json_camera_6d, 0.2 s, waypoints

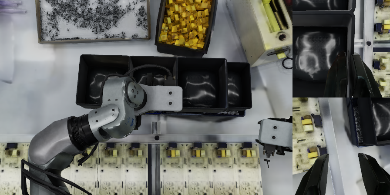R 273 82 734, -45 -1 89, 19 -98 9, 36. L 20 21 713, 40 18 90, -4 98 -18, 3. Camera 886, -1 -25 -97
{"right": {"position": [0.273, 0.082, 0.734], "rotation": [-0.872, -0.206, -0.444, 0.186, -0.979, 0.089], "gripper": 0.036}, "left": {"position": [0.020, 0.021, 0.713], "rotation": [0.917, -0.038, -0.396, -0.036, 0.983, -0.179], "gripper": 0.003}}

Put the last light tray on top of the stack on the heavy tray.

{"right": {"position": [0.275, 0.084, 0.734], "rotation": [-0.872, -0.219, -0.438, 0.197, -0.976, 0.096], "gripper": 0.037}, "left": {"position": [0.075, 0.008, 0.716], "rotation": [0.922, -0.043, -0.385, -0.017, 0.988, -0.153], "gripper": 0.000}}
